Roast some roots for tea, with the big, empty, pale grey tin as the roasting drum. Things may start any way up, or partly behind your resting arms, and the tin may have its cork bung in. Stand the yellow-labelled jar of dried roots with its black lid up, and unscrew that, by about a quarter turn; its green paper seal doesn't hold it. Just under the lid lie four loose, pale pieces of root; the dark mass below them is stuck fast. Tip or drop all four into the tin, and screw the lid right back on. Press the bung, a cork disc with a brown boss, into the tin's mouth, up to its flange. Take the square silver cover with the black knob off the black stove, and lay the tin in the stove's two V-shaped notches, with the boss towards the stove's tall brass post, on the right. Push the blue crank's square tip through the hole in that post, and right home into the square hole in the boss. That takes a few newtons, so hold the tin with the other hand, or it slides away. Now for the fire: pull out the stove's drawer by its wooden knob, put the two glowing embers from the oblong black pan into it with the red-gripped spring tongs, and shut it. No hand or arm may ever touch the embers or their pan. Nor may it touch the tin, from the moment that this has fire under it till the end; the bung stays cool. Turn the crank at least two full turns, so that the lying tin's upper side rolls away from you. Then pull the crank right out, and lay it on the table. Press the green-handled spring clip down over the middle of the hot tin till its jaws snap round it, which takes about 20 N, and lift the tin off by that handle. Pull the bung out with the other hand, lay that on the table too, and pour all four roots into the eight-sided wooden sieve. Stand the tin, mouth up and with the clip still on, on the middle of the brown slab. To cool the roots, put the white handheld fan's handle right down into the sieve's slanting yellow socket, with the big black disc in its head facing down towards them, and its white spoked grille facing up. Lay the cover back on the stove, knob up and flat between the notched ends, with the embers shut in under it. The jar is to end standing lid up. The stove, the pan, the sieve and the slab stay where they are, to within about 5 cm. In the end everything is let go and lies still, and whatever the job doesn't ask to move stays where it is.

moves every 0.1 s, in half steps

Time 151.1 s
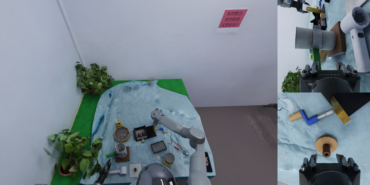C548 R551818445523586544411500546055e594732350 L435817341526537589500592462049e370711270

L554520499438476494500
L540516505438480498500
L532514504438484498500
L516504499438490502500
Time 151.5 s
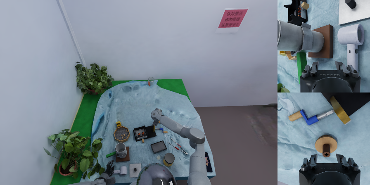C548 R551818445523586544411500546055e594732350 L441824340514576564509563423049e369705265

L514494495436496504500
L517484477435498506500
L526476462436506496500
L515482477464504496500
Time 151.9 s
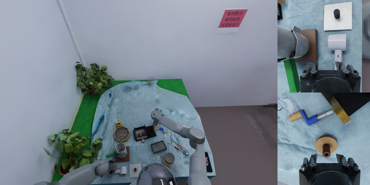C548 R551818445523586544411500546055e594732350 L445821333515596524507523403049e369706267

L497492508
L496504498
L498504496
L498504496
L498504496
L498502496
L498502498
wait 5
Le500498504
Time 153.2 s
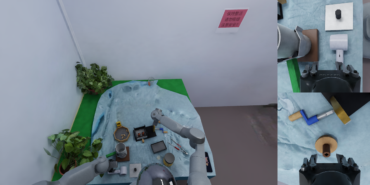C548 R551818445523586544411500546055e594732350 L444821333515596523507522403049e369706268

Le499494508
Le501488514
Le500476526
Le504458538
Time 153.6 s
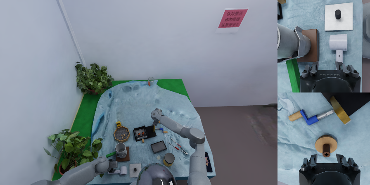C548 R551818445523586544411500546055e594732350 L445821333515596522507522403049e369704270

Le507438553
L496500502e510422565
L484500501e514414563
L480498501e519424555
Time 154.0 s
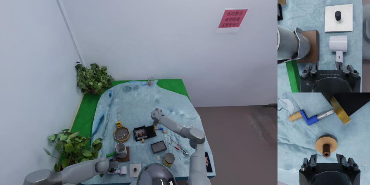C548 R551818445523586544411500546055e594732350 L445821333515596523508522403049e371693280

L492500499e519442547
Le516462539
hold
hold
